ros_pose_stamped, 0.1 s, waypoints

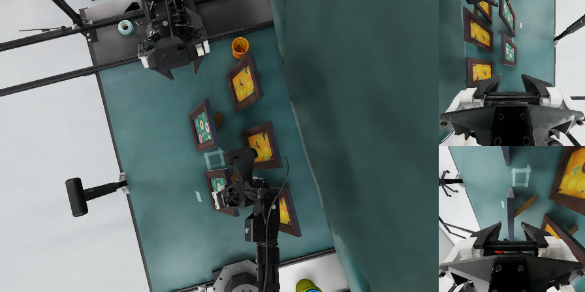R 41 -110 167, -36 0 -93, 93 -2 -36, 52. L 3 223 309, 0 -50 -87, -100 2 -1, 51. Camera 36 2 940, 1 4 -100, 97 -26 0
right_pose: {position: {x: 0.0409, y: -0.1095, z: 0.1674}, orientation: {x: -0.702, y: -0.688, z: 0.131, w: 0.126}}
right_gripper: {position: 0.0517}
left_pose: {position: {x: 0.0026, y: 0.2234, z: 0.3090}, orientation: {x: 0.676, y: -0.690, z: 0.184, w: 0.183}}
left_gripper: {position: 0.0509}

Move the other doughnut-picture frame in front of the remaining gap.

right_pose: {position: {x: 0.0504, y: -0.1094, z: 0.2111}, orientation: {x: -0.703, y: -0.688, z: 0.127, w: 0.129}}
right_gripper: {position: 0.0520}
left_pose: {position: {x: 0.0028, y: 0.2231, z: 0.3092}, orientation: {x: 0.679, y: -0.689, z: 0.178, w: 0.179}}
left_gripper: {position: 0.0524}
